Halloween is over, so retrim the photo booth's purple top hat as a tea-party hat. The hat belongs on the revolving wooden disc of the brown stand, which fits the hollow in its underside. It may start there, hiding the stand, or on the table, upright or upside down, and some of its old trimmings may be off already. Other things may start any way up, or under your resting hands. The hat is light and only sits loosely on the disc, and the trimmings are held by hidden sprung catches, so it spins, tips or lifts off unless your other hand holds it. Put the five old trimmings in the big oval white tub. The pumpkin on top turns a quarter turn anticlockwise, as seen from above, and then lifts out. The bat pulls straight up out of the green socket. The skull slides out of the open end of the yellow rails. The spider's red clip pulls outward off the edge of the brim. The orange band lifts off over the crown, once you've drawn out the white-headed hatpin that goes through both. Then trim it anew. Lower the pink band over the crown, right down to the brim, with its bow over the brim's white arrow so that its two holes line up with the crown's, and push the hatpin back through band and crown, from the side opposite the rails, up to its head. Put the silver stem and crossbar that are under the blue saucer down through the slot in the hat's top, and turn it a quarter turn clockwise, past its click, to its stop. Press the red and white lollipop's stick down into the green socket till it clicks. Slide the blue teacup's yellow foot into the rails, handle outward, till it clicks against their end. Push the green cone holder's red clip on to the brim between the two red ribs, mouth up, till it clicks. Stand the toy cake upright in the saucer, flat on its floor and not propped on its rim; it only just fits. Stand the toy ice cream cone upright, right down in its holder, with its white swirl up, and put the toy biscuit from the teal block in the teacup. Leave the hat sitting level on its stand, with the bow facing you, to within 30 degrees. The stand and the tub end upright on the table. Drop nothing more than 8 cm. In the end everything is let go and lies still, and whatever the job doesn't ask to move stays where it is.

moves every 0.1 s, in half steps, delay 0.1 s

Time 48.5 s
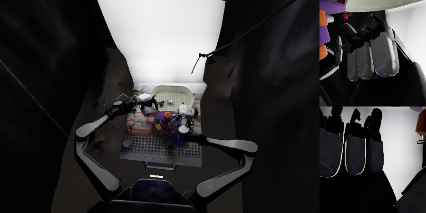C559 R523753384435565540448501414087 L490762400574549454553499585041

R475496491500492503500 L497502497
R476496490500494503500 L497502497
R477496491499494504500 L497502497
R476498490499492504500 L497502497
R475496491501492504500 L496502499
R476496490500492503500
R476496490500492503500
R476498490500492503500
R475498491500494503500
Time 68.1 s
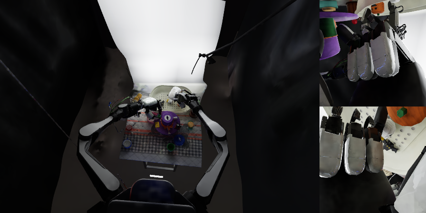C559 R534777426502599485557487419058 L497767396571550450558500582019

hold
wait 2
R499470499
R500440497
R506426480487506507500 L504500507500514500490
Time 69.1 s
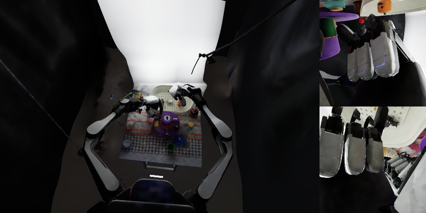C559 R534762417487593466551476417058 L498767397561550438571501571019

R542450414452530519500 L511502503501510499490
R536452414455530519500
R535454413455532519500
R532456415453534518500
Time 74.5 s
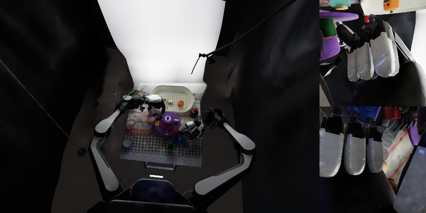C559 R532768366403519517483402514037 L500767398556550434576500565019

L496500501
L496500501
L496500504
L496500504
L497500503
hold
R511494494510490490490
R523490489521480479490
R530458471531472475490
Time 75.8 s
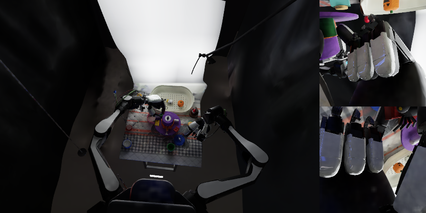C559 R540758361408539500462410480037 L500767398556550434576500565019

R473478607543472481490
R462488621538478482490
R461492625534482483490
R455498623533482482490
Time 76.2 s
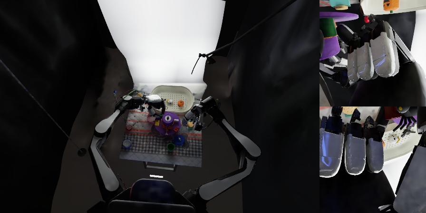C559 R537755380415552496456425450037 L500767398556550434576500565019

R452500623533484482490
R449506620534484481490
R449510620533484479490
R452522617534482475490
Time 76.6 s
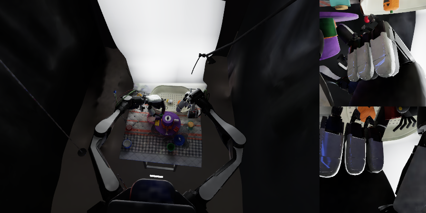C559 R530755403423564501454445430037 L500767398556550434576500565019

R452528617537482472490
R462536601537482472490
R474542587534482475490
R495554564529484478490
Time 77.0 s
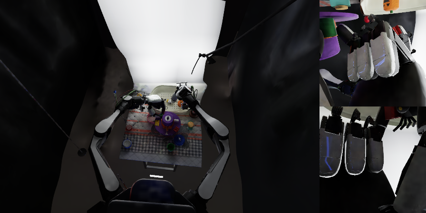C559 R524760424435576510456473414037 L500767398556550434576500565019

R512560547526486480490
R515566524513492487490
R511568509504498493490
R504542501
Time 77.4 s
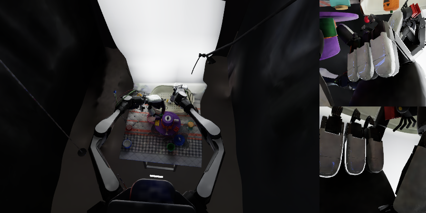C559 R525771432442580516460490409037 L500767398556550434576500565019

R497518500
R493500501501498501527
R491496503501498501527
R499498501500500500522
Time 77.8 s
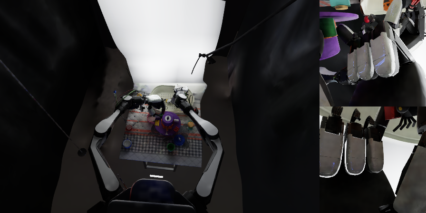C559 R526776432443581516460490409040 L500767398556550434576500565019

R499498501500500500513
R499498501500500500508
R499498501500500500506
R500498503500500500505
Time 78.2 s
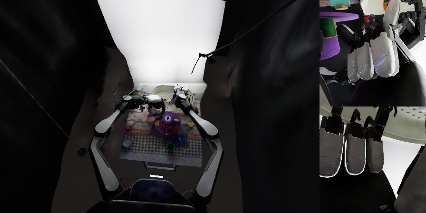C559 R526776432443581516460490409051 L500767398556550434576500565019

R500498503500500500505
R500498503501500501505
R499498501501500501505
R499498501500500500505
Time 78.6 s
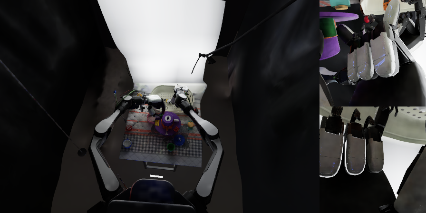C559 R526776432443581516460490409051 L500767398556550434576500565019

R499500501500500500505
hold
R500470500
R500442500
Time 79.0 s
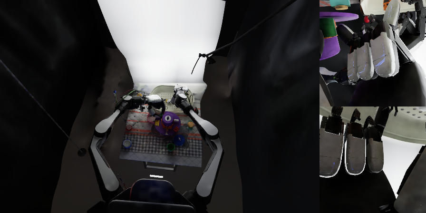C559 R526775432443581516460490409052 L500767398556550434576500565019

R490420484501492513500
R493416467500486525500
R510418442501484538495
R528420428502484545495
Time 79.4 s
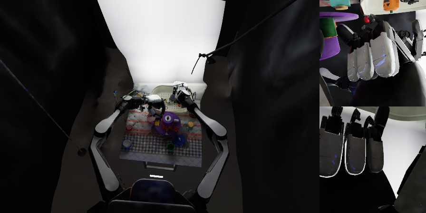C559 R521761428433573511470486406052 L500767398556550434576500565019

R540426416504488550491
R548430411504492552493
R543444404502494554487
R539456403502496557490
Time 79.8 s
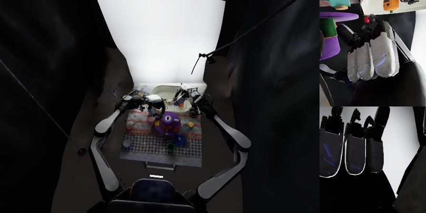C559 R525748412411546504485479403047 L500767398556550434576500565019

R528504411501500552493
R518540424497502548500
R516576434498502530500
R506586443497504523500
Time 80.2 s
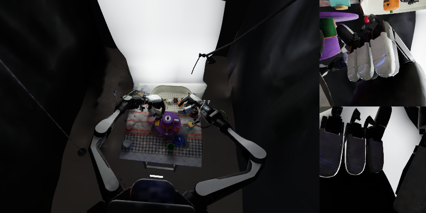C559 R530750396401515503493475403039 L500767398556550434576500565019

R510556459497512523500
R520530463501514518500
R513506479503510511500
R507500493
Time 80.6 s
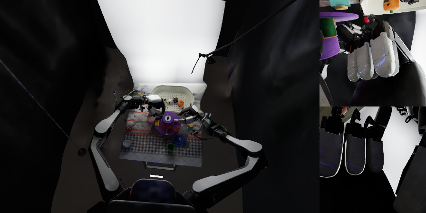C559 R532760388400501509491473404039 L500767398556550434576500565019

hold
hold
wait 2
R487510498
R476520496500498500500
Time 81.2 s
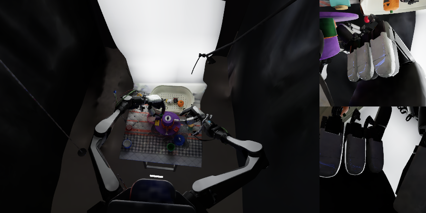C559 R533760387401501511489474404039 L500767398556550434576500565019

R469524494
R468526493
R473526493
R477522494
